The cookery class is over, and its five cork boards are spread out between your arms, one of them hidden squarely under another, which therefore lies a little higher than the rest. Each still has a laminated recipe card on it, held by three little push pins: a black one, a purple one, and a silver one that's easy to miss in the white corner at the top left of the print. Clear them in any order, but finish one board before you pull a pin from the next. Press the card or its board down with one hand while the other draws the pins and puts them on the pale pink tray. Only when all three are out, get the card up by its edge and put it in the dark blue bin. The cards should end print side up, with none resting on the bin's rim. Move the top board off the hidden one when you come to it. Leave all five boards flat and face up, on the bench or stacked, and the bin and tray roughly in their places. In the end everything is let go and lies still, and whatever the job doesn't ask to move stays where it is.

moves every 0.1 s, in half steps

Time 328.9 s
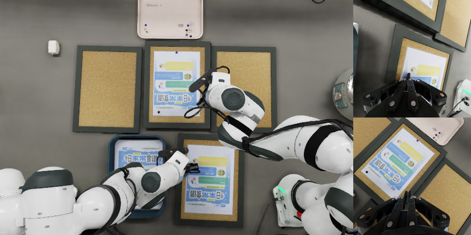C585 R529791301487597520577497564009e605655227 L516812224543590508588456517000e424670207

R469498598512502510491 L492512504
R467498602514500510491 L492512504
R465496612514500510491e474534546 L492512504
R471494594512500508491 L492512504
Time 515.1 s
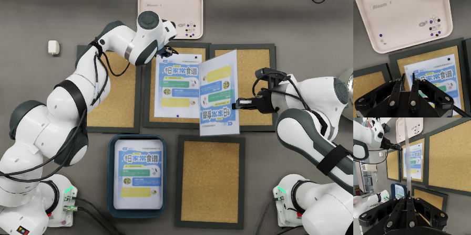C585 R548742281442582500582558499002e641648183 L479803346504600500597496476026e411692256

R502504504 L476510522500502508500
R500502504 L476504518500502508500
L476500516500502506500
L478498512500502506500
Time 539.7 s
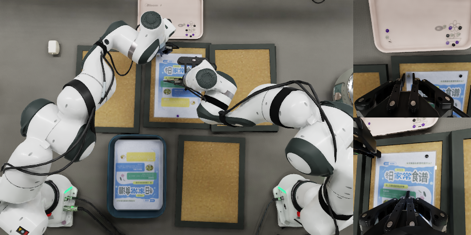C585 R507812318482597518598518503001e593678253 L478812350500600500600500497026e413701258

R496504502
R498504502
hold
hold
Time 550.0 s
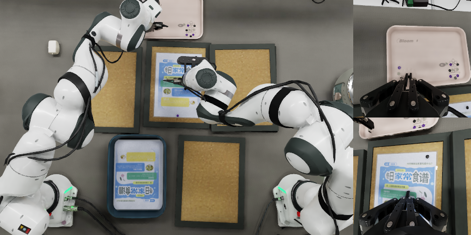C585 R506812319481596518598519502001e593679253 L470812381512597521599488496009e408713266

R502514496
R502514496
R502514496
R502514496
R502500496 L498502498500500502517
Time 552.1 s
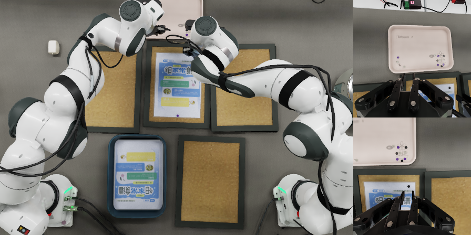C585 R521802346500600504600500498026e596689262 L473798369513597519599488497018e409695259

R498514518488494500500 L510496410502488494474
R498504512490494500500 L508496424502490496490
R494500508492496502500 L508496420502490496500
R492496502494496502500 L510494418502488494500
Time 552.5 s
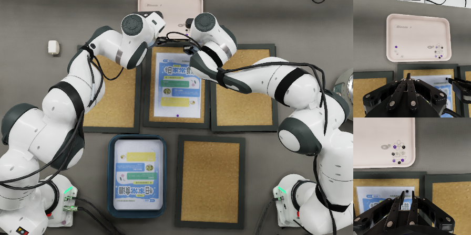C585 R522807349501600502600499498026e595694264 L475799359513597519599487499000e409687253

R492496496494494502500 L514496412502488494500
R492490494494494502500 L510496430502490494500
R492482494494494502500 L512504428502490494500
R492476496496494502500 L512510432502488494500
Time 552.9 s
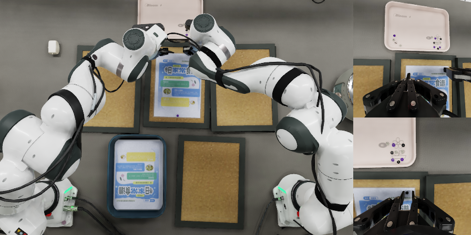C585 R522810349502600501600498498026e594696265 L478800345514597518599485502000e410680247

R492472496496494502500 L512514434502488494500
R494472496496494502500 L512512446504490494500
R494472496494494502500 L510516462504490494500
R496474494494496502500 L506518476504492494500
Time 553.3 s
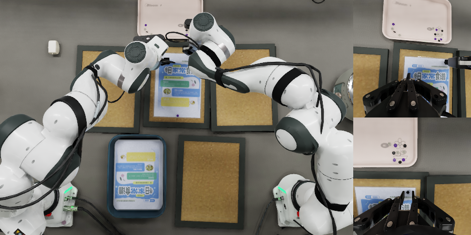C585 R521808349501600500600499500026e594696265 L479803336515597518599484504000e411677244

R498480494 L506520488504492496500
R500488494 L506520494504492496500
R502494494 L510514498504492496500
R502496494 L512514502504494494500
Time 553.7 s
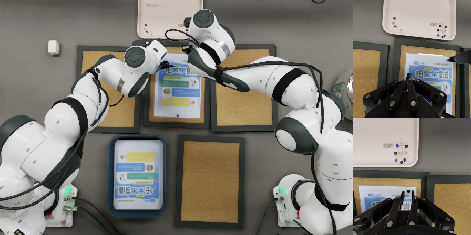C585 R521807349501600499600499500026e594696265 L478806334515597517599484505000e411677243

R502496494 L514516506506494494500
R502496496 L514520508506494496500
R502498496 L516524508506496496500
R502500496 L518520510504496496500
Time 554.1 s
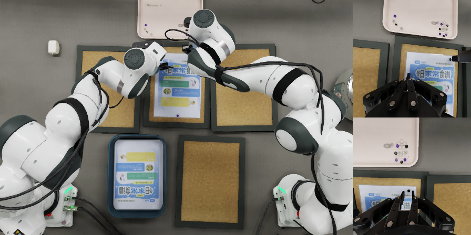C585 R521806349501600499600499500026e594696264 L477808333515597517599484506000e411677243

R502500496 L518516514504494496500
R502502496 L518512514506494496500
R502500496 L520508516506496494500
L520508516506496494500
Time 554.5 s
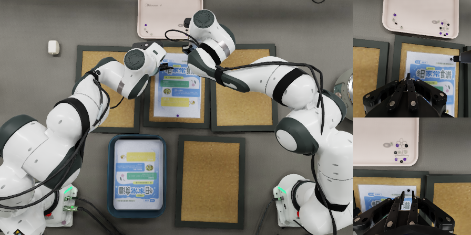C585 R521806348501600499600499501026e594696264 L478809333515597518598484506000e412678244

L518508516506496496500
L516508512504496496500
L514506510
L510502510
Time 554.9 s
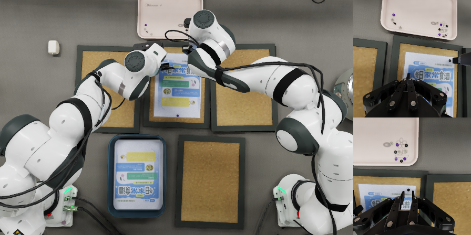C585 R521806348501600499600499501026e594695264 L479810333517597520598482507000e413679244

L506500510
L504498508
L500498506
hold
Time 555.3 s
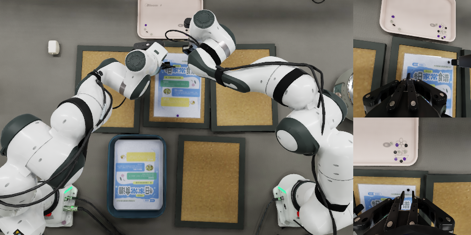C585 R521806348501600499600499501026e594695264 L480810335517596520598481507000e413680244

hold
hold
L500500496
hold
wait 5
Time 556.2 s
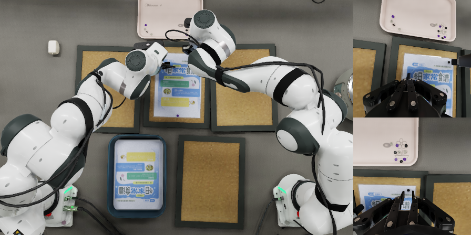C585 R521806348501600499600499501026e594695264 L480810334517596520598481507000e413680244

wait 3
R500504500 L498500500
R500506502
R500510502
R500514504 L498502500
R498518504 L498504500
R498522506 L496504500
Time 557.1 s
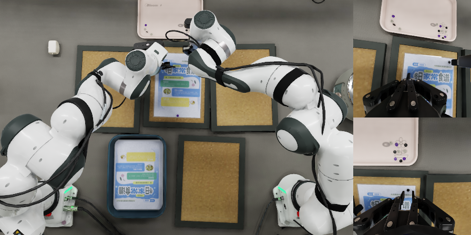C585 R521807348501600499600499501026e594696264 L480810334517597520598482508000e413680244

R496524508502502502500 L496506502
R496526508 L494508502
R498524508 L494510502
R500522508 L494512500
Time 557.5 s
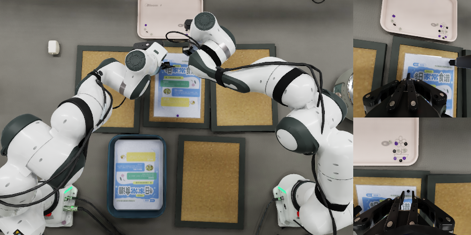C585 R521809348500600499600500500026e594696265 L479810334516597520598482508000e413680244

R500516510 L496512500
R498514510 L496512502
R498512510 L498512502
R498512510 L498512502
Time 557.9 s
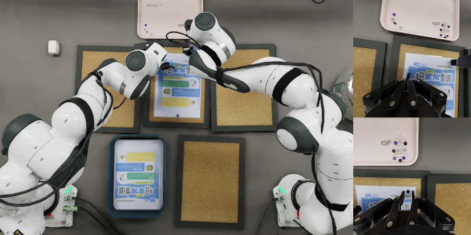C585 R521809348500600499600500500026e594696265 L479811334516597520598482508000e414680244

R498512510 L498510504
R498512510 L500510504
R498510510 L500508506
R498506510 L500508506
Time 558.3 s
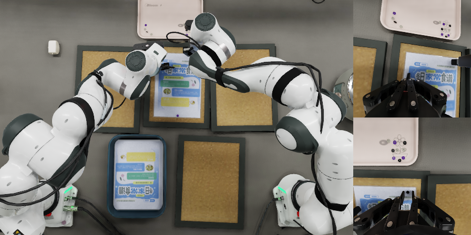C585 R521811348500600499600500500026e594697265 L479812334516597519598482508000e414681245

R496502508 L502508506
R496500506 L502508506
R496498504 L502508506
L502506506
